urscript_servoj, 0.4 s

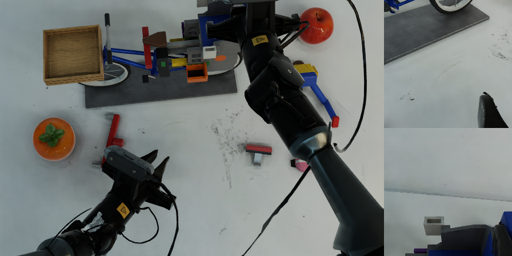R joints 26 115 -102 -48 24 52, 563 -85 265, 90 12 -42, 13 -99 0, 14. L joints -37 102 -31 -11 -40 -1, 342 60 78, 76 -45 -47, -48 -87 6, 19. Camera 96 -8 934, 34 1 -94, 2 -100 0
servoj([0.4609, 1.9988, -1.7841, -0.8292, 0.4263, 0.9029]) # right
rq_move(220) # right
servoj([-0.6535, 1.7737, -0.5491, -0.1867, -0.6936, -0.0109]) # left
rq_move(207) # left

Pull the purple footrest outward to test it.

servoj([0.4636, 1.9987, -1.7543, -0.8839, 0.4027, 0.9620]) # right
rq_move(255) # right
rq_move(203) # left
